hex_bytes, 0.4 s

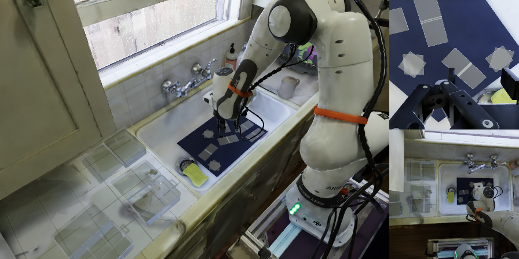R 123 877 821, 3 100 2, 5 1 -100, 61. Camera 868, 0 73 69, 100 0 0

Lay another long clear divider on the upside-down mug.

95A68D9188087F06E34D8
